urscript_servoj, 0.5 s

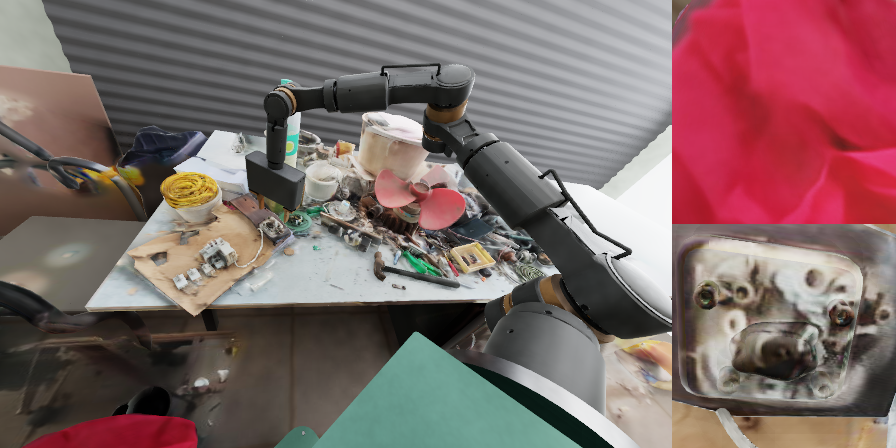R joints 31 71 146 62 -70 69 103, 616 -300 107, 9 -6 -99, -91 -41 -6, 72. L joints -84 -90 104 -102 18 46 -23, 470 418 -344, 58 0 -81, 4 -100 3, 72. Base. Head -42 45. Camera 178 -33 511, 49 -61 -63, -65 -73 21
servoj([0.5330, 1.2378, 2.5488, 1.0766, -1.2171, 1.2046, 1.7901]) # right
rq_move(0) # right
servoj([-1.4707, -1.5790, 1.8227, -1.7749, 0.3122, 0.7944, -0.3981]) # left
rq_move(0) # left
set_base([0.000, 0.000, 0.0000])
set_head([-0.7403, 0.7800])

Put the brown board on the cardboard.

servoj([0.5184, 1.1743, 2.5458, 1.1614, -1.2267, 1.0726, 1.8548]) # right
set_base([0.000, 0.000, 0.0006])
set_head([-0.7385, 0.7784])
